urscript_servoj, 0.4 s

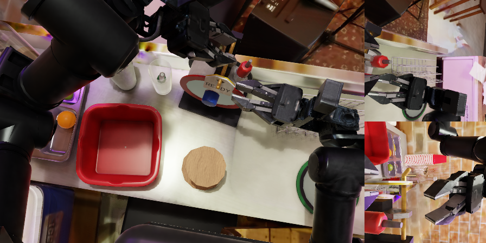R joints 2 -16 1 -120 -13 26 71, 396 -67 248, 19 98 -9, 98 -19 1, 23. L joints -53 26 -37 -119 18 76 -63, 445 -16 336, 8 -77 -64, -100 -9 -1, 36. Camera 183 25 802, 22 4 -97, 17 -99 0
servoj([0.0296, -0.2863, 0.0162, -2.0885, -0.2274, 0.4564, 1.2424]) # right
rq_move(201) # right
servoj([-0.9204, 0.4548, -0.6444, -2.0817, 0.3057, 1.3306, -1.1043]) # left
rq_move(168) # left

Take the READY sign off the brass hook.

servoj([-0.0020, -0.3091, 0.0911, -2.0800, -0.2555, 0.4657, 1.1659]) # right
rq_move(234) # right
rq_move(169) # left
